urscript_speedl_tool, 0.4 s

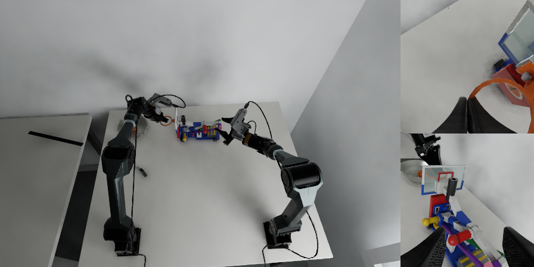R 91 824 611, -74 28 61, 55 -26 79, 56. L -199 899 712, 30 86 41, 85 -5 -52, 5. Camera 1029, 0 82 57, 100 1 0

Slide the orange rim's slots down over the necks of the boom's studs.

speedl(in_tool([0.000, 0.000, 0.000, 0.00, 0.00, 0.00]), a=5) # right
rq_move(101) # right
speedl(in_tool([-0.001, -0.001, -0.001, 0.00, 0.00, 0.00]), a=5) # left
rq_move(255) # left
